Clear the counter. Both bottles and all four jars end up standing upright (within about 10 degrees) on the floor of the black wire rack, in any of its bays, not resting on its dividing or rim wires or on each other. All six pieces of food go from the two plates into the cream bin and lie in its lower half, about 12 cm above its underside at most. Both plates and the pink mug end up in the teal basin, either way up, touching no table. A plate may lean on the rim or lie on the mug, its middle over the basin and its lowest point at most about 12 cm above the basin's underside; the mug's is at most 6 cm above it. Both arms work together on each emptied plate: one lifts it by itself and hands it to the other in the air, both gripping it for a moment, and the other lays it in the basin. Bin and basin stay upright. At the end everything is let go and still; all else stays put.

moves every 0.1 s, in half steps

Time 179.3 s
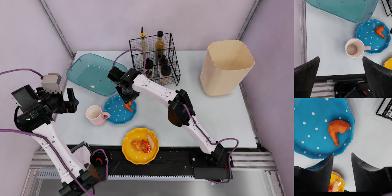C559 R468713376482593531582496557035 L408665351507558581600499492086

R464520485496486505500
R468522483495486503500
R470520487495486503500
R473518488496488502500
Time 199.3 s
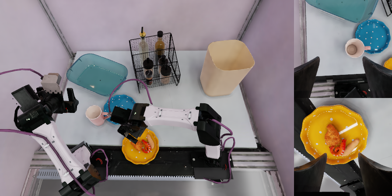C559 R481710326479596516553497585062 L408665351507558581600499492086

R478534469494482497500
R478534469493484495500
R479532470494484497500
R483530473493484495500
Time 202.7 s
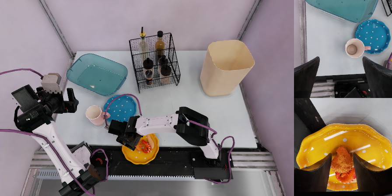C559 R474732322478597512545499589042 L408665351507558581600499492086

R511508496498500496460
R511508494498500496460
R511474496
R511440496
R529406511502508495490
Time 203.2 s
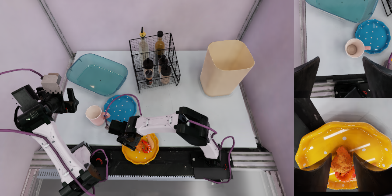C559 R475731321480597511545499589042 L408665351507558581600499492086

R538374527504514498490
R559362554510524501490
R579364577514534501490
R569400571513532499490
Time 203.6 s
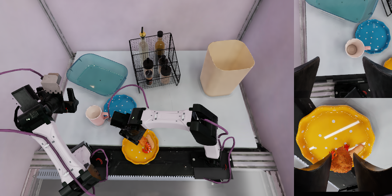C559 R481717326481597515551497586042 L408665351507558581600499492086

R577414574514534497490
R582418574514536497490
R597406584518540499490
R606392597522546502490
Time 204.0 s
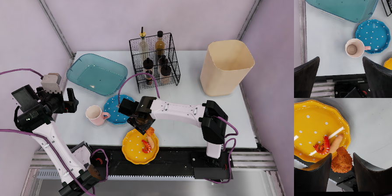C559 R492708337485596522564492577042 L408665351507558581600499492086

R612390596523546501490
R613398588522546499490
R612402587524546498490
R612400587524546498490
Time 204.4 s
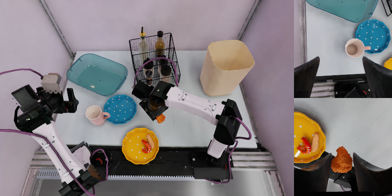C559 R506697350491594533578486561042 L408665351507558581600499492086

R603402578525542500490
R595408569523538501490
R589416558521534500490
R587420555521532500490
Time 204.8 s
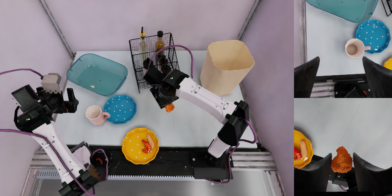C559 R517688360497591541587482545042 L408665351507558581600499492086

R588420556521532500490
R587420555522532499490
R589418554522532499490
R591418553522530499490
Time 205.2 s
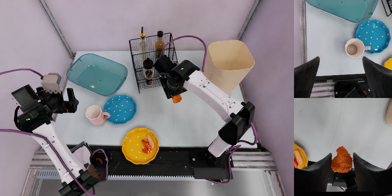C559 R527681368503588547593481530042 L408665351507558581600499492086

R592420550522530499490
R593420549524530498490
R593420549524530498490
R592420547524528498490
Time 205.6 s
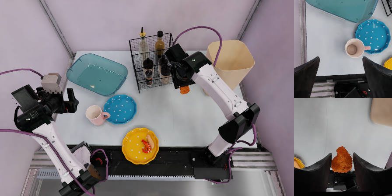C559 R537674377509585552597480515042 L408665351507558581600499492086

R593422549523528496490
R595426548523528496490
R592432547522528495490
R593440549519530494490
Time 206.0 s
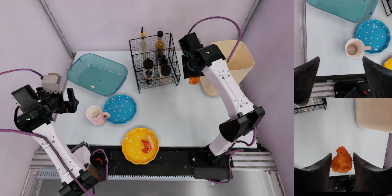C559 R549665384515580559598482499042 L408665351507558581600499492086

R590442551519530494490
R591446553519530494490
R593448552519530494490
R593446553521532493490
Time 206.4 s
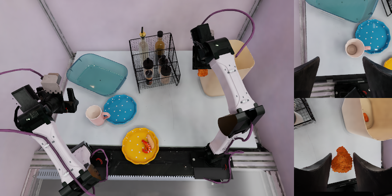C559 R560660392524576561597482484042 L408665351507558581600499492086

R590444555522532495490
R592448559525532495490
R594452558525532495490
R595452557525532495490
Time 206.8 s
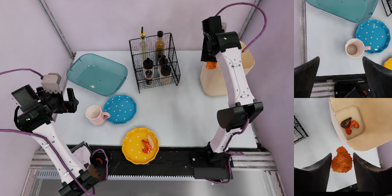C559 R571657400533572561594483470042 L408665351507558581600499492086

R596452561528534496490
R597454563529534495490
R596458559529534495490
R596462559530536497490
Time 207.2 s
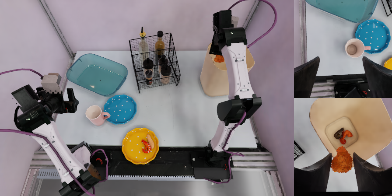C559 R583656408542567561589485456042 L408665351507558581600499492086

R597462560530536497490
R597468560531536499490
R597474560531536499490
R584498549525534500490
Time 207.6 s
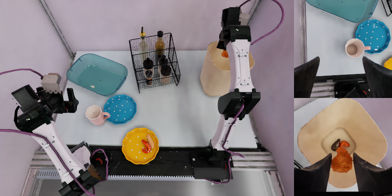C559 R595658416550563559582489444042 L408665351507558581600499492086

R573514542520530503490
R553534526512524505490
R538556515505518509490
R527572508499514510490
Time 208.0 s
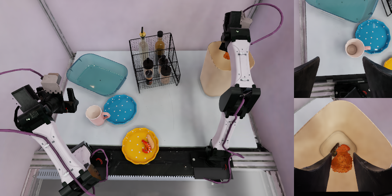C559 R600668420552566554577490437042 L408665351507558581600499492086

R521568505498512513490
R516560505499510514490
R514558504499510514490
R514568504495510516490
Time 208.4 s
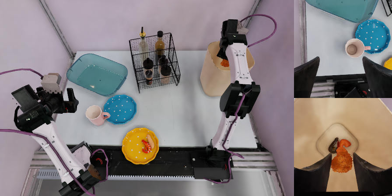C559 R600680418549572548576490436042 L408665351507558581600499492086

R511578503491508516490
R511584503489508517490
R509586500487508518490
R507584496487508518490
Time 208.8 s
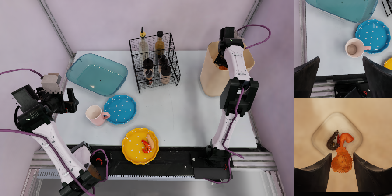C559 R600693417545580541576490436042 L408665351507558581600499492086

R506582494487508518490
R505582493487508518490
R505582493489508517490
R507556496493508513490
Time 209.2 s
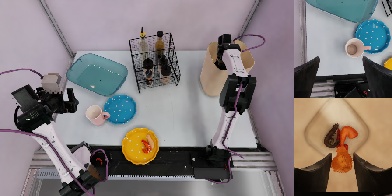C559 R598708415537588530577489437042 L408665351507558581600499492086

R507548496495508512490
R506540499497508511490
R507540496494508510490
R509536495495508507490
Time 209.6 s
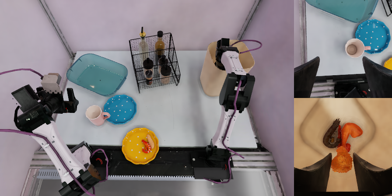C559 R597714414533590527577490437042 L408665351507558581600499492086

R511532494495508507490
R511526494497508506490
R511520496498508505490
R511520496498508505490
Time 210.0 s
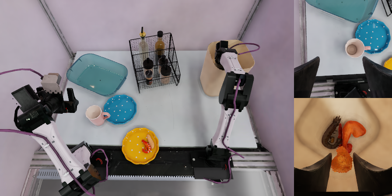C559 R596720413531592523577490437042 L408665351507558581600499492086

R511520496497508504490
R512518498497508504490
R514518497497508504490
R514514497497508504490
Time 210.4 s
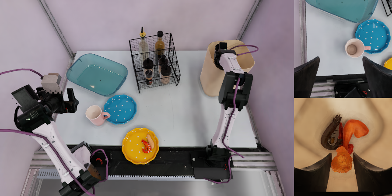C559 R595722413529593521577490437042 L408665351507558581600499492086

R514508497499506503490
R515504498499506503490
R517500498501506502490
R517500498501506502490
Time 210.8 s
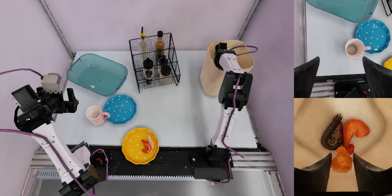C559 R595723413529594521577491437042 L408665351507558581600499492086

R517500498501508502490
R519500497500508500490
R519500497500506500490
R517500498
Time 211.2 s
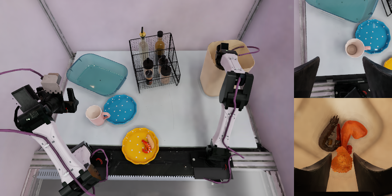C559 R597723412529594520575491435042 L408665351507558581600499492086

R504500500
R493498504
R491498505
R495496503
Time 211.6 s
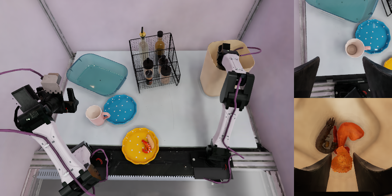C559 R598724412529594519574491434042 L408665351507558581600499492086

R495496503
R495494503
R495494503
R495494503
R496494502
R499494503
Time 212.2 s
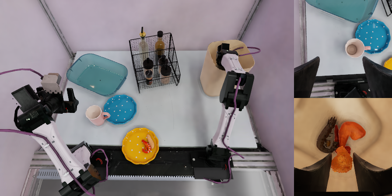C559 R598724412529594520575491434042 L408665351507558581600499492086

R501496502
R503496501
hold
hold
R502498499500502500515
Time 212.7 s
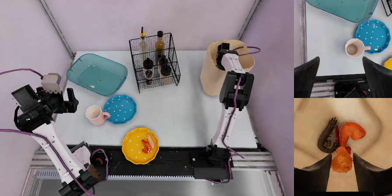C559 R598723412529594520575491434042 L408665351507558581600499492086

R502498499500502500515
R502498499500502500514
hold
hold
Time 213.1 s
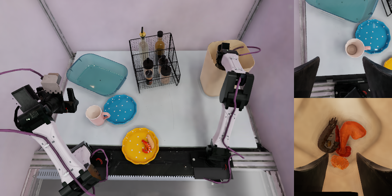C559 R598723413529594520575491434055 L408665351507558581600499492086

hold
hold
R507468505508500493500
R514434513516498487500
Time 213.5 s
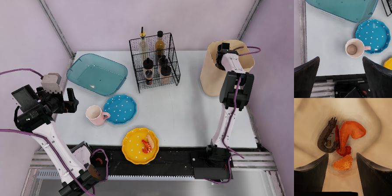C559 R598723412529594520574491434055 L408665351507558581600499492086

R521386521525498479500
R524340530536496473500
R519354526533496477500
R516344521534494474500
